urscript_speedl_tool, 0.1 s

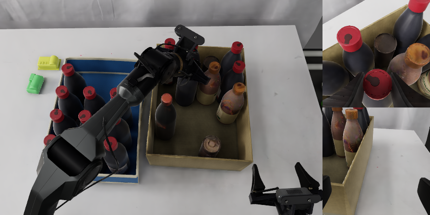R 290 699 190, -4 26 97, 100 -2 5, 100. L 89 666 480, 43 72 54, 78 1 -63, 30. Camera 865, 1 89 46, 100 -1 0

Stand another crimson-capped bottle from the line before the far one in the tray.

speedl(in_tool([0.000, 0.000, 0.000, 0.00, 0.00, 0.00]), a=5) # right
rq_move(0) # right
speedl(in_tool([-0.006, -0.002, 0.002, -0.02, 0.00, -0.02]), a=5) # left
rq_move(255) # left
